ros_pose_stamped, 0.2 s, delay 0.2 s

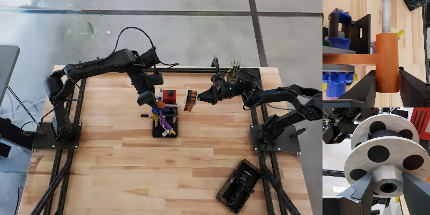R 120 -139 194, -22 97 -4, 14 -1 -99, 24. L 79 43 198, -56 -49 -66, -77 1 64, 18. Camera -300 14 1030, 41 1 -91, 1 -100 0
right_pose: {position: {x: 0.1201, y: -0.1389, z: 0.1937}, orientation: {x: -0.710, y: -0.128, z: 0.030, w: 0.692}}
right_gripper: {position: 0.0240}
left_pose: {position: {x: 0.0788, y: 0.0433, z: 0.1983}, orientation: {x: 0.702, y: -0.582, z: -0.064, w: 0.405}}
left_gripper: {position: 0.0177}

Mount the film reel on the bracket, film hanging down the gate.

right_pose: {position: {x: 0.1011, y: -0.1469, z: 0.1971}, orientation: {x: -0.694, y: -0.104, z: 0.121, w: 0.702}}
right_gripper: {position: 0.0000}
left_pose: {position: {x: 0.0789, y: 0.0432, z: 0.1982}, orientation: {x: 0.702, y: -0.583, z: -0.063, w: 0.405}}
left_gripper: {position: 0.0000}
